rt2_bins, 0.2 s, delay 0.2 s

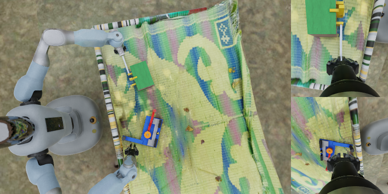R 497 -254 158, 10 33 -94, -95 31 0, 16. L 554 445 72, 0 2 -100, -99 -12 0, 10. Camera 634 -57 1429, 2 9 -100, 97 -22 0

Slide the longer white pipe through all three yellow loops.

0 128 128 128 128 128 128 218 130 116 128 128 128 128 255
